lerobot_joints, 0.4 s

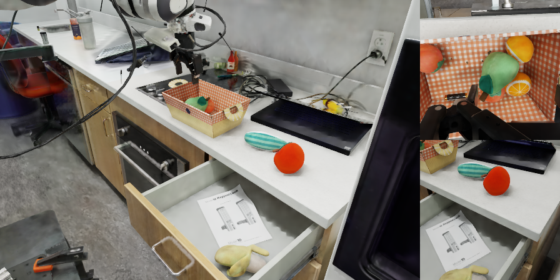R joints 35 43 -10 -70 10 123 21, 696 382 354, 14 11 -98, -5 99 10, 88. Camera 179 -447 695, 51 69 -51, 81 -59 0
{"j1.pos": 35.1, "j2.pos": 43.2, "j3.pos": -10.2, "j4.pos": -70.4, "j5.pos": 10.5, "j6.pos": 122.9, "j7.pos": 21.1, "grip.pos": 100}

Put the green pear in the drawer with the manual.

{"j1.pos": 35.0, "j2.pos": 46.2, "j3.pos": -10.4, "j4.pos": -66.0, "j5.pos": 8.4, "j6.pos": 120.7, "j7.pos": 22.0, "grip.pos": 100}
